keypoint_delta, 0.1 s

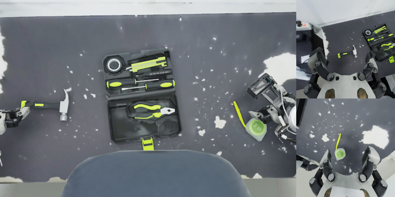R 354 935 165, -22 89 39, 76 -9 64, 100. L -370 813 159, 18 57 80, 98 1 -22, 120. Camera 1067, 0 98 19, 100 0 0

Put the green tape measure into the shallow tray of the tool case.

R498511495525510468505516471
